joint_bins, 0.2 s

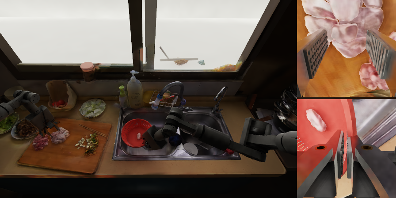R joints -59 99 44 -90 16 78 117, 412 11 284, 29 28 -91, -68 -61 -41, 3. L joints 57 69 -69 -55 -47 78 101, 508 575 227, -1 0 -100, -90 44 1, 44. Torso joints 257. Base. Camera 61 -3 1009, 68 0 -73, 0 -100 1

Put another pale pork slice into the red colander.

128 128 128 128 128 128 128 0 127 131 129 136 128 122 131 147 128 128 128 128
